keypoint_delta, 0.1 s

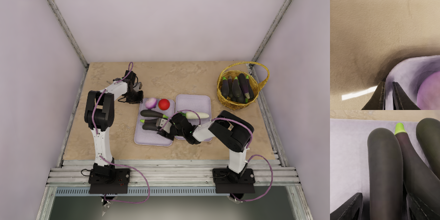R -41 928 405, -76 57 31, 26 -18 95, 49. L -163 935 591, 29 94 17, 96 -28 -8, 11. Camera 954, -1 87 49, 100 1 0

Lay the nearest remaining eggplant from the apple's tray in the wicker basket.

R501501501498500496501499504 L499512496481508492501500490
